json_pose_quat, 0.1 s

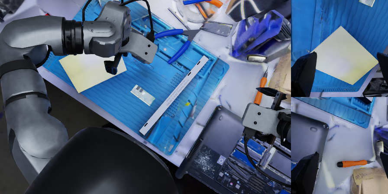R 308 -159 112, 22 50 -84, 89 25 38, 79. L 238 180 79, -15 -4 -99, -96 -23 16, 78. Camera 104 9 752, 13 9 -99, 55 -83 0
{"right": {"position": [0.308, -0.159, 0.112], "rotation": [0.053, -0.544, -0.790, -0.279], "gripper": 0.079}, "left": {"position": [0.238, 0.180, 0.079], "rotation": [0.061, 0.784, -0.616, -0.050], "gripper": 0.078}}

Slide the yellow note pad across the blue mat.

{"right": {"position": [0.313, -0.179, 0.120], "rotation": [0.063, -0.595, -0.738, -0.313]}, "left": {"position": [0.248, 0.192, 0.081], "rotation": [0.031, 0.792, -0.608, -0.045], "gripper": 0.080}}
